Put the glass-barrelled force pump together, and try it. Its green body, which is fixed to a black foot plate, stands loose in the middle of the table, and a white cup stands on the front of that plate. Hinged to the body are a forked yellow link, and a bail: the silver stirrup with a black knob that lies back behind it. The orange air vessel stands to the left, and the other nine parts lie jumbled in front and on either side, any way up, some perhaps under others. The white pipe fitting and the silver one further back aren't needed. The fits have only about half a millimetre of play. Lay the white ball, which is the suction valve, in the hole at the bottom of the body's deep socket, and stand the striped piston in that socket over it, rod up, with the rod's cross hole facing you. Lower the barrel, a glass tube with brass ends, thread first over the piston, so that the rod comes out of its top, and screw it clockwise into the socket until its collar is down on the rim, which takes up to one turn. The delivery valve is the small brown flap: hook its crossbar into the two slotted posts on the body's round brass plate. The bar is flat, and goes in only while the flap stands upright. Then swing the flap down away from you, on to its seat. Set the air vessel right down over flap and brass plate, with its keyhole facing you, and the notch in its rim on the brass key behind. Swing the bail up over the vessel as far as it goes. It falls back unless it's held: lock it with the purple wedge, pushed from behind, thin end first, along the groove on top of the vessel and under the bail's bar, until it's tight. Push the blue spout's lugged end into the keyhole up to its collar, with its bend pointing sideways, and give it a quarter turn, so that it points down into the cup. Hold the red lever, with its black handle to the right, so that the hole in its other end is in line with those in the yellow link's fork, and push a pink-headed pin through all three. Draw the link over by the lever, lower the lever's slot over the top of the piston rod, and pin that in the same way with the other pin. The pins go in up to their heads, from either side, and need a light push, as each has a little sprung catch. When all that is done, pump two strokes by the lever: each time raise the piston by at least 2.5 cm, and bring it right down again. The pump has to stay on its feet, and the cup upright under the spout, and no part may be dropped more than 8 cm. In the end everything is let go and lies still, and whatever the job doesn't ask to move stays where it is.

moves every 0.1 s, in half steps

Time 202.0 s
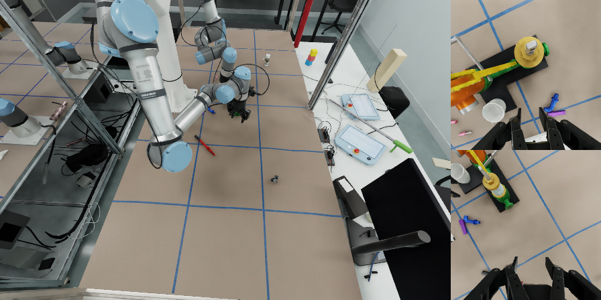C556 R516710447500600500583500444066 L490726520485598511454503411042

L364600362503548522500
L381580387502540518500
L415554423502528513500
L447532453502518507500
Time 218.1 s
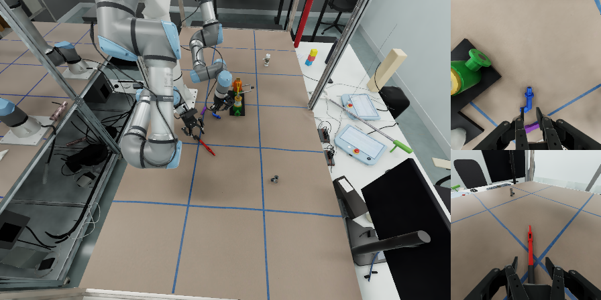C556 R458739436548571448426502433066 L481738493481597515437500422030

hold
hold
L499504502
L499504502
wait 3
L509492505501498498500
L534462517500494494500
L569420533499486485500
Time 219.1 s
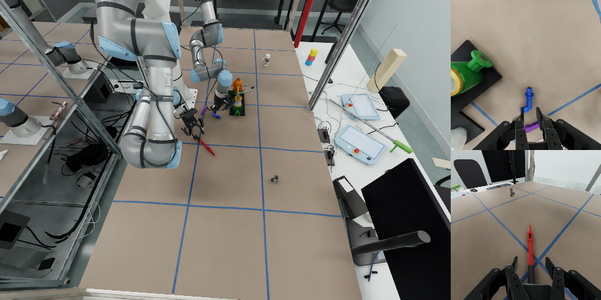C556 R458739436548571448426502433066 L482737494481597515438500422030

L608370560496476475500
L635328586494468468500
L649294611493462461500
L617334595494470470500
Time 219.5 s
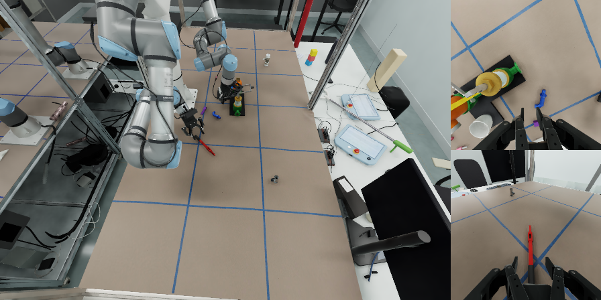C556 R458739436548571448426502433066 L495722500490599512446505416030

L610326607494468468500
L597332615494468470500
L586340616495470473500
L566366600495476477500
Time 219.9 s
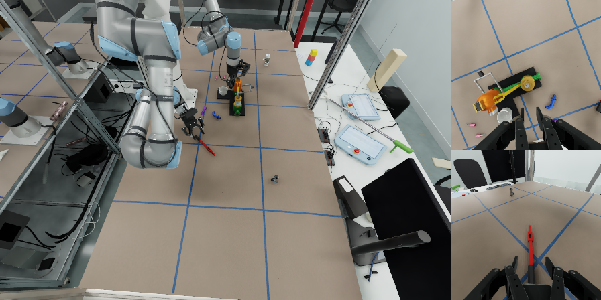C556 R458739436548571448426502433066 L509699515503600509460509409030

L545408571497482484500
L526444545497490490500
L514470526498494495500
L506486513
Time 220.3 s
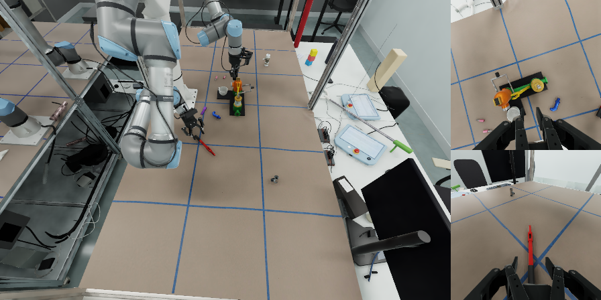C556 R458739436548571448426502433066 L513690521507599508465510407030

L504494508
L502496505
hold
hold
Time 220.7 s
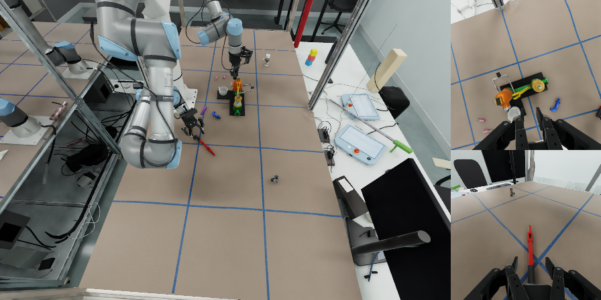C556 R458739436548571448426502433066 L513689522508599507466509407030

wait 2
L509512503501498498500
L536538519499492491500
L572576543493482483500
L612614572489472473500
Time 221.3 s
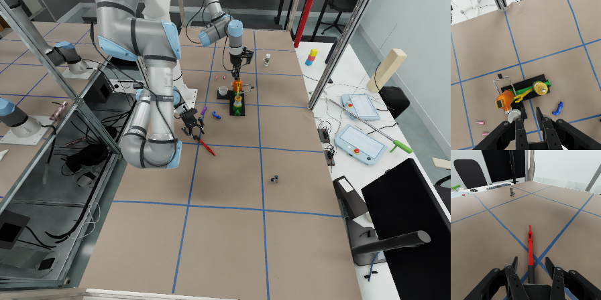C556 R458739436548571448426502433066 L517693524511599507469510405030

L641640604484464467500
L657652631480458461500
L623618608484466469500
L616608616483468471500
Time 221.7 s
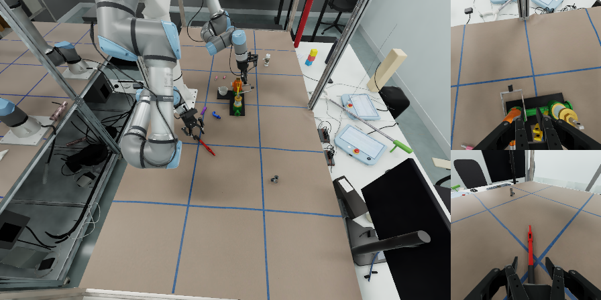C556 R458739436548571448426502433066 L534710537524597503485506401030

L601590610483470475500
L581572595487476478500
L558550570488482485500
L535532544493490491500
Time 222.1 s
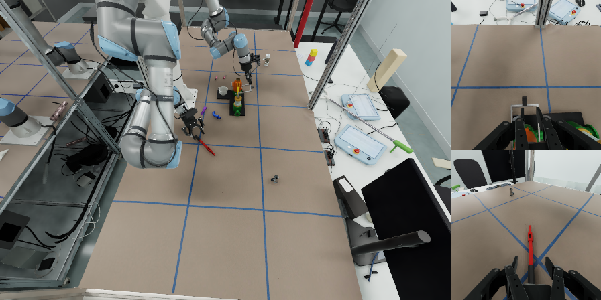C556 R458739436548571448426502433066 L544719548533595500496501400030

L517518523496494494500
L509510512
L505504504
hold
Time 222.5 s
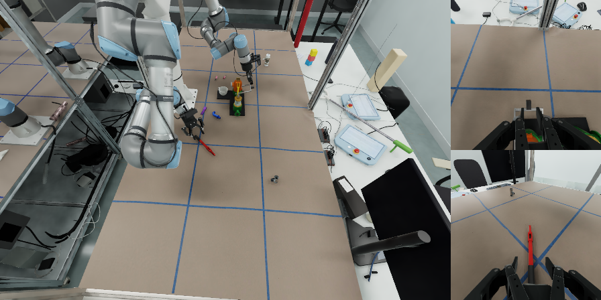C556 R458739436548571448426502433066 L546720551534594499498500400030

hold
hold
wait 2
R500502530511512500500
R502500590531530503500
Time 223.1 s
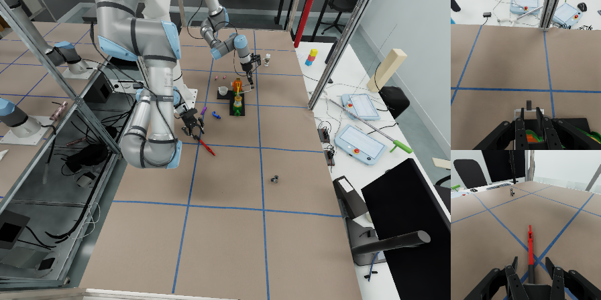C556 R458739438548571449425502434066 L546720551535594499498500400030

R506498621542540502500
R506498608537536503500
R506496579527526501500
R505498546515516501500
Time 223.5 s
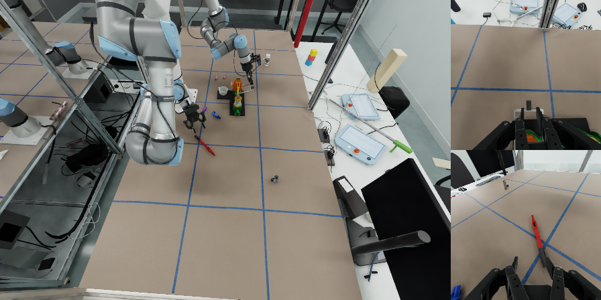C556 R458739450540579453416510446066 L546720551535594499498500400030

R503498522506508500500
R503500510
R501500503
R502500501
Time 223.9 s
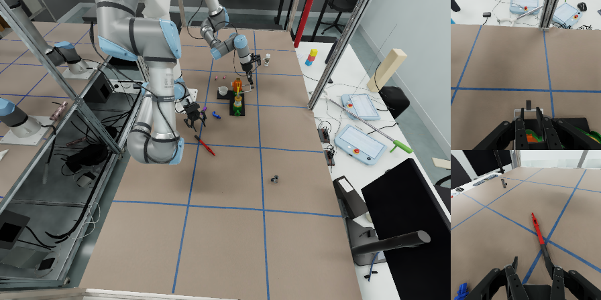C556 R458739452539580454415512448066 L546720550534594499498500400030

hold
R498504512504506501500
R493518549516526504500
R489530607531552507500
R490536677549582511500
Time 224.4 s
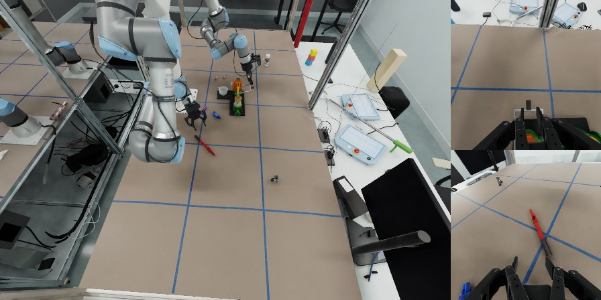C556 R458741457533583455410513458066 L546720550534594499498500400030

R496528743562604516500
R500518708552586514500
R511496742555592518500
R520474752553590519500
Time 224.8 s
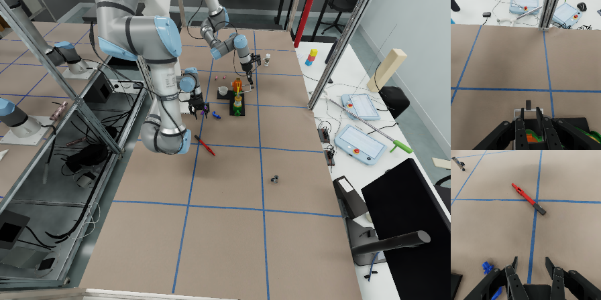C556 R457744480514593465401513494066 L546720550534594499498500400030

R519472702541570517500
R523458697538564518500
R521460656531550515500
R516468610522534510500
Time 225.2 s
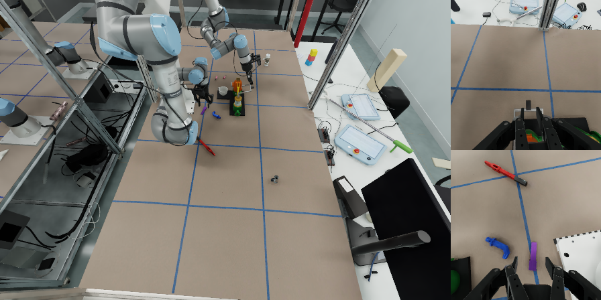C556 R460740508498598482404503528066 L546720550534594499498500400030

R511478570514520507500
R505488538508510503500
R502494518504504501500
R501498509
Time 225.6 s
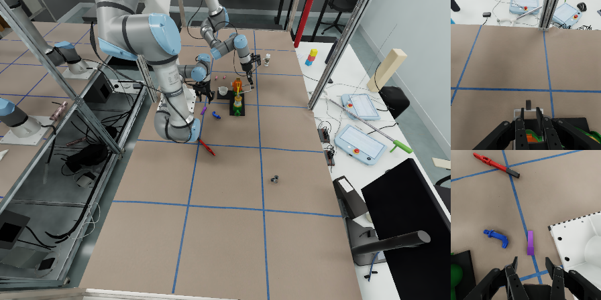C556 R461738514495599486406500535066 L546720550534594499498500400030

R499498504
hold
hold
hold
hold
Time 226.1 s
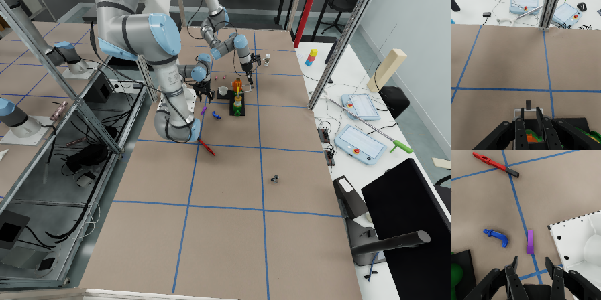C556 R461738514495599487406500535066 L546720550534594499498500400030

R499512497500500500468
R498524495500500500468
R496536492500500500468
R495546490
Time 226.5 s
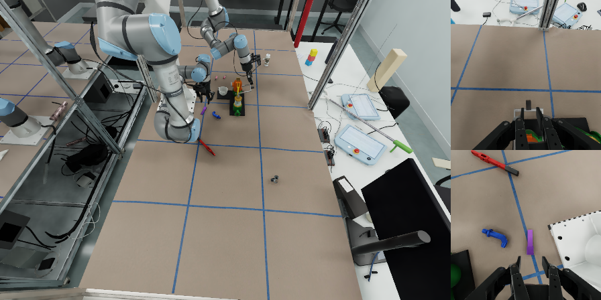C556 R461740514495599487406500535045 L546720550534594499498500400030

R496550488498500499483
R497544490
R497544490
R497542490
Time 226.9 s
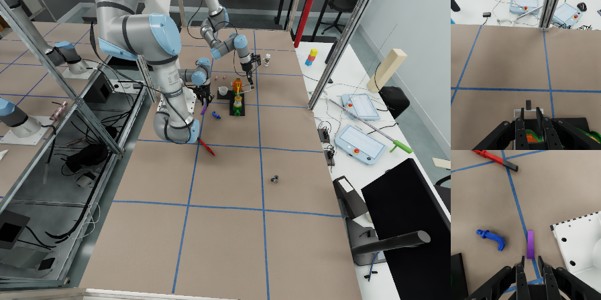C556 R461745513495599487406500535034 L546720550534594499498500400030

R497542490
R498534493
R498524493
R499516496
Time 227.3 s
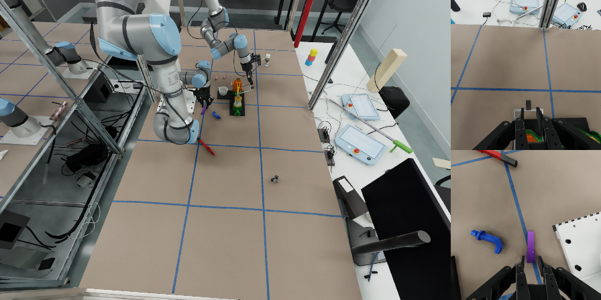C556 R460748513495599487406500535034 L546720550534594499498500400030

R499510496
R499506496
R499504496
R499504496
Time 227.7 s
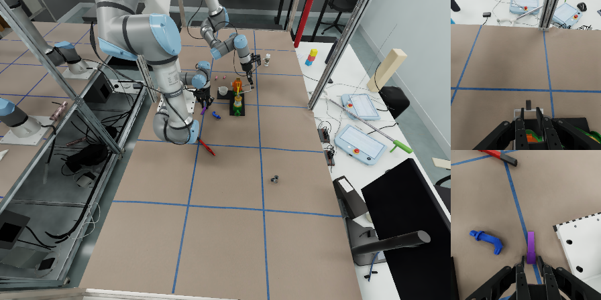C556 R460749513495599487406500535034 L546720550534594499498500400030

hold
hold
hold
R499498502500500500466
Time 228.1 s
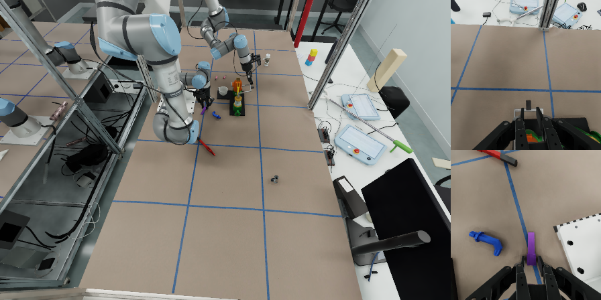C556 R460750512495599486406500535034 L546720550534594499498500400030

R499498502500500500466
R499498502500500500466
hold
R499498502500500500480
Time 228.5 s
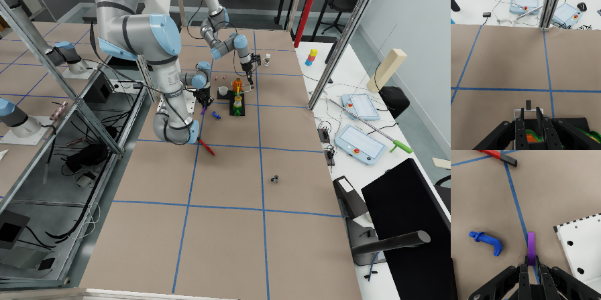C556 R460750512495599486406500535020 L546720550534594499498500400030

R499498502500500500481
R501498503500500500481
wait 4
R501490498
R501478498
R501474498
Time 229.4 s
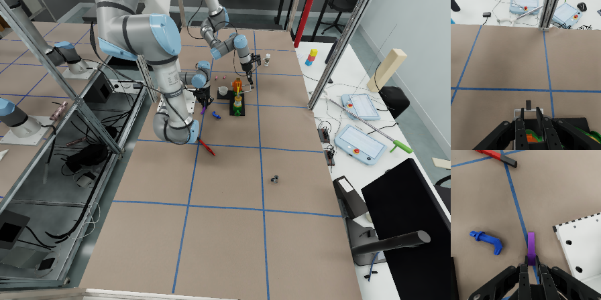C556 R460748512495599486406500535020 L546720550534594499498500400030

R501466498
R500460500
R500456500
R500452500
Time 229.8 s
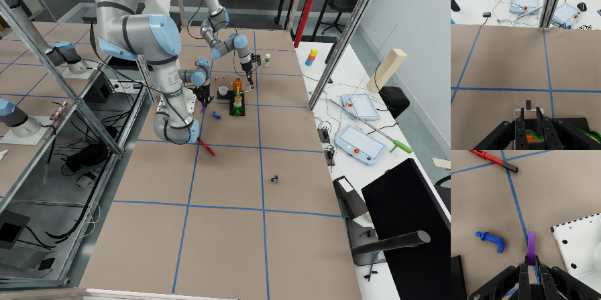C556 R460744512495599486406500535020 L546720550534594499498500400030

R500458500
R500468500
R500480500
R500488500
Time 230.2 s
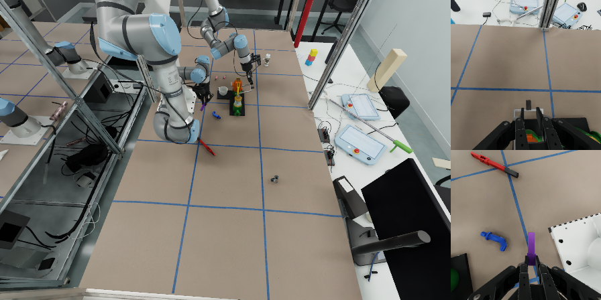C556 R460740512495599486406500535020 L546720550534594499498500400030

R500494500
hold
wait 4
L493502508499496502500
L475502529495486507500
